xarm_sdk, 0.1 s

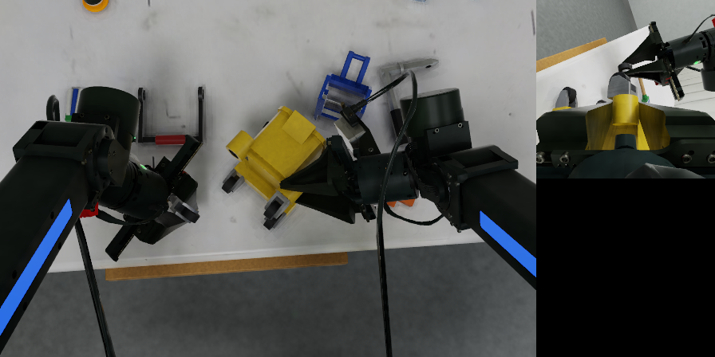R 399 -2 121, -2 92 -39, 35 37 86, 28. L 385 137 69, -7 -39 -92, -76 62 -21, 20. Camera 261 33 759, 24 -1 -97, -2 -100 0
right.set_servo_cartesian([399.1, -2.1, 120.6, 114.1, -19.1, 173.0])
right.set_gripper_position(282)
left.set_servo_cartesian([384.7, 137.1, 69.4, -167.3, -19.5, -133.7])
left.set_gripper_position(201)

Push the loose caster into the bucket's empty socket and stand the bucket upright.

right.set_servo_cartesian([399.1, -2.1, 120.6, 113.9, -19.1, 173.1])
right.set_gripper_position(2)
left.set_servo_cartesian([387.4, 132.2, 80.2, -161.1, -16.1, -154.5])
left.set_gripper_position(0)
